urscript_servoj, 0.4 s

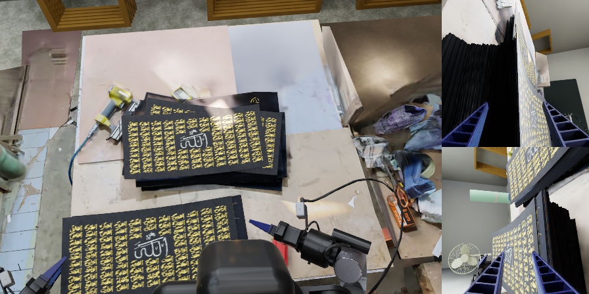R joints 21 -20 -18 -145 -92 73 -63, 255 -98 193, 52 80 -30, -1 -34 -94, 36. L joints 35 38 50 -77 133 91 113, 172 475 150, 83 -51 -25, 8 -33 94, 71. Camera 71 14 1201, 40 -2 -92, -4 -100 0
servoj([0.3652, -0.3559, -0.3154, -2.5236, -1.5990, 1.2694, -1.1030]) # right
rq_move(165) # right
servoj([0.6027, 0.6547, 0.8778, -1.3355, 2.3269, 1.5840, 1.9650]) # left
rq_move(79) # left

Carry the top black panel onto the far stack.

rq_move(166) # right
servoj([0.5703, 0.6646, 0.8588, -1.2683, 2.3672, 1.6278, 1.9356]) # left
rq_move(82) # left
